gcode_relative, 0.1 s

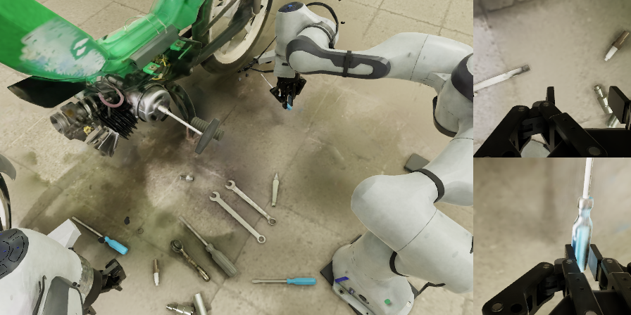R 534 -517 70, -16 1 -99, -17 -99 1, 19. L 298 244 196, 0 0 -100, 14 -99 0, 59. Camera 50 86 904, 42 -33 -85, -61 -79 0

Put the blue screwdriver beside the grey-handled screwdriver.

T1 G91 G1 X-17.6 Y12.5 Z2.1 A-0.1 B0.0 C0.8 S0.1
T2 G91 G1 X0.0 Y0.0 Z0.0 A0.0 B0.0 C0.0 S59.0
